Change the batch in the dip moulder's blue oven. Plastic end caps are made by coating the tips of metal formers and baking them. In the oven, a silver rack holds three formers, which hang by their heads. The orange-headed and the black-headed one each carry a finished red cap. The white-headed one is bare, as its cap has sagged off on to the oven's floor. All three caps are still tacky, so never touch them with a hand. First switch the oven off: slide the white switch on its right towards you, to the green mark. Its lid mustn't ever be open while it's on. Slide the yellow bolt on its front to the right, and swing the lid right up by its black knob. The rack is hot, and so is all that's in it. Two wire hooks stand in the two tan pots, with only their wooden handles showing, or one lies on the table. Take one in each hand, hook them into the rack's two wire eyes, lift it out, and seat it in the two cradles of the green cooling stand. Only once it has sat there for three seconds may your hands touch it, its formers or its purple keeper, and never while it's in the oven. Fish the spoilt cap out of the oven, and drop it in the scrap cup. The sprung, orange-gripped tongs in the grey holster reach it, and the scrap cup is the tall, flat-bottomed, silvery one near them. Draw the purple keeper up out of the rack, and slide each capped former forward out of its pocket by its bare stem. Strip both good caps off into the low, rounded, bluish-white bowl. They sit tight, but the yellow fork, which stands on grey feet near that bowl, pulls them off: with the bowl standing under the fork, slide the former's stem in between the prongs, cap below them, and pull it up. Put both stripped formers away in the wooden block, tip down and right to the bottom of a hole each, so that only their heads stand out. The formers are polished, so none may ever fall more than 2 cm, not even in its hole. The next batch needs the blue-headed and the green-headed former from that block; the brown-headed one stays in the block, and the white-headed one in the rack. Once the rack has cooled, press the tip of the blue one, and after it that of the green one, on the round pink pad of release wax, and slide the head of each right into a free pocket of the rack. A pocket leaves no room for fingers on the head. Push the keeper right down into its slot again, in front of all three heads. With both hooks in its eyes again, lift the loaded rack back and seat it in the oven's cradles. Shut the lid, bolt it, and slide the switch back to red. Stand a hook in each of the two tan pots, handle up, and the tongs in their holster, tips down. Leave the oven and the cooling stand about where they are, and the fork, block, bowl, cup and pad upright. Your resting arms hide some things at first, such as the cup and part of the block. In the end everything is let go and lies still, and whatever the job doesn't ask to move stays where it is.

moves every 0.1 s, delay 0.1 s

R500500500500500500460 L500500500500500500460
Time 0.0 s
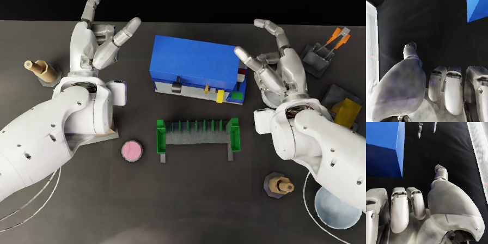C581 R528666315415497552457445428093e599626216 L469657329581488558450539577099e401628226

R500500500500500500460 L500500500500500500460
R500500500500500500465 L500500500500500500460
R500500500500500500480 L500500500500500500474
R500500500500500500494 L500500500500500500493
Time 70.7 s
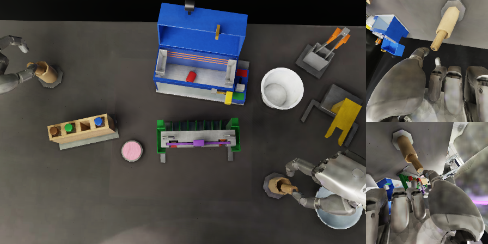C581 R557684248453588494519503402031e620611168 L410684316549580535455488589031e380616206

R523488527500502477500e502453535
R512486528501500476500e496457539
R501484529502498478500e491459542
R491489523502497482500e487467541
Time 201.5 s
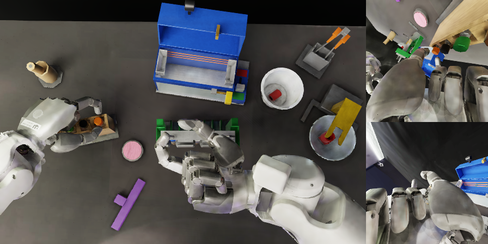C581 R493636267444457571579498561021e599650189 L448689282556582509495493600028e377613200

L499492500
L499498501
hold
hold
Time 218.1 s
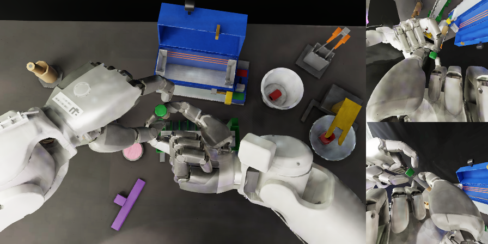C581 R488635275442460571579494560011e593652197 L489628274558581504522479595028e380604209

hold
L500494499
L500488498
L500487498
L500487498
L500486498
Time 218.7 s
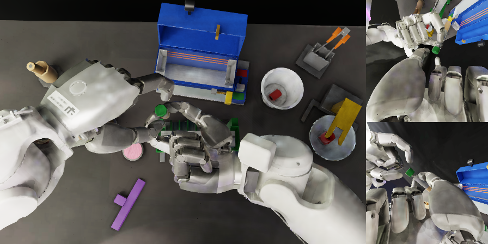C581 R488635275442460571579494560011e593652197 L489623274558581504522479595028e380603209

L500490499
L500496500
hold
hold
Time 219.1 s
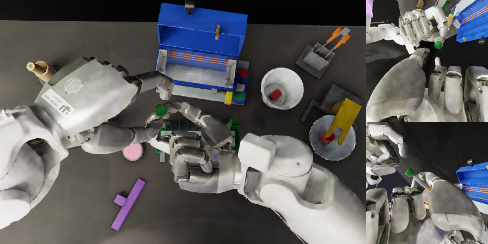C581 R488635275442460571579494560011e593653195 L489620273558581504522479595028e380603209

hold
R503508498499502501491e502502494
R512528492495506505491e506505478
R521549481492509509491e509507461
R527560469491512511491e511505451
R528558461491512510491e512500450
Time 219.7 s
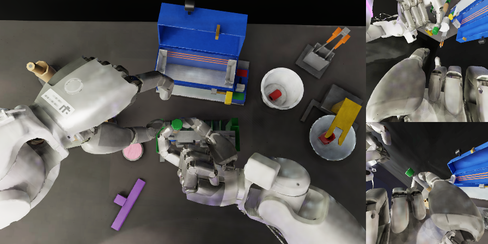C581 R497654267458462582587510549011e596654183 L489620273558581504522479595028e380603209

R524546461493510507491e510496458
R515527472496506504491e506495474
R505509489e503498491
R500501498
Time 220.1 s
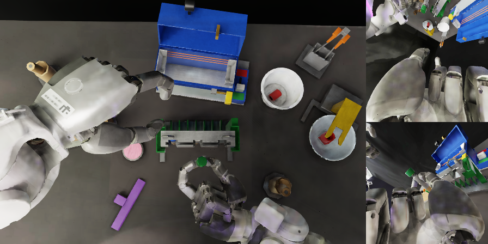C581 R504667256469465589590519539011e599653170 L489620273558581504522479595028e380603209

hold
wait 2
R508515505501506497491e496504495
R526548511501519489491e486512482
R539569508501526485491e479516472
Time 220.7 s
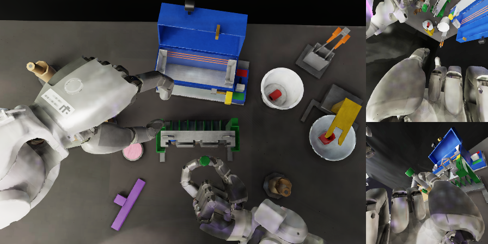C581 R509677259479466592596511526011e597655167 L489620273558581504522479595028e380603209

R531555499500520488491e482512477
R512523497499508495491e492504490
R502504499
hold
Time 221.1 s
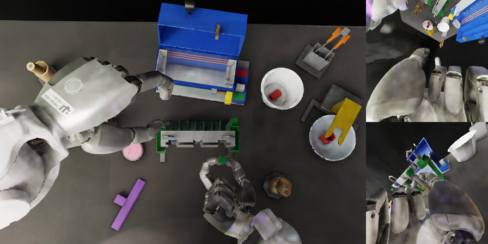C581 R517690259492467594600500509011e592659161 L489620273558581504522479595028e380603209

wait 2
R500499505500501500491
R500499509501502500491
R500500510501502501491
R500500509500502501491
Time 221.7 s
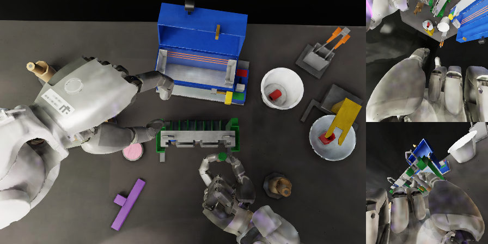C581 R517690261494467594600501507011e591660162 L489620273558581504522479595028e380603209

R501499508500503500491
R501500507
R500500505
R500500505500501500491
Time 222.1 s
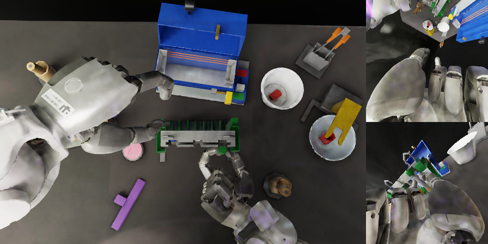C581 R517690264496466594600501504011e589661163 L489620273558581504522479595028e380603209

R500501505
R500501504
R500501504500501500491
R500501504500502501491
